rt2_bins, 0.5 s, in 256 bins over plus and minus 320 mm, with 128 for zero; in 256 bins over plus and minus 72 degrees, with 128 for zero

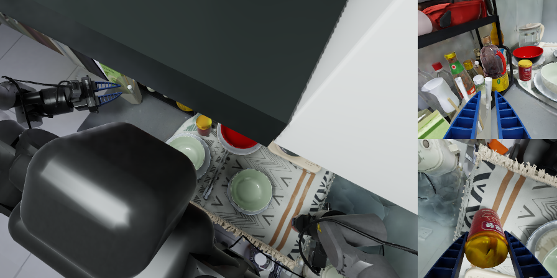R 222 -420 103, 0 -4 -100, -33 94 -4, 58. L 290 342 202, 72 -68 -15, -70 -69 -20, 21. Camera 89 -132 963, 26 15 -96, 50 -87 0

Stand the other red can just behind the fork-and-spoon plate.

0 172 159 130 123 125 124 137 128 128 128 128 128 128 199
